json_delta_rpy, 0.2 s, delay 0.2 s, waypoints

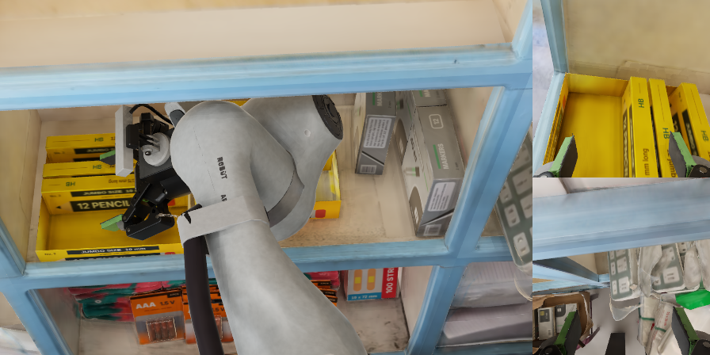R 350 -365 307, 50 0 -87, 1 -100 1, 88. L 436 199 70, 2 83 -56, 96 13 23, 87. Camera -130 -36 941, 57 2 -82, 4 -100 0

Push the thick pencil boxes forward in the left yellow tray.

{"left": {"position": {"x": 31.3, "y": 4.5, "z": 2.3}, "rotation": {"roll": 2.7, "pitch": -3.5, "yaw": -1.5}}}
